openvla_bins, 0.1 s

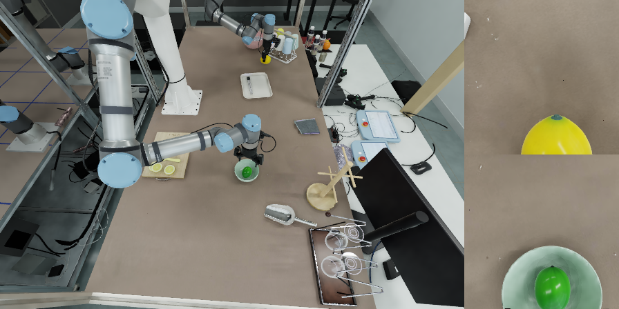R 83 45 1043, 3 56 83, 91 32 -25, 88. L 281 -805 1682, 3 56 83, -45 75 -49, 61. Camera 1009, -3 -56 -83

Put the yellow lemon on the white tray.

128 128 128 128 128 128 255 128 128 127 128 128 128 59
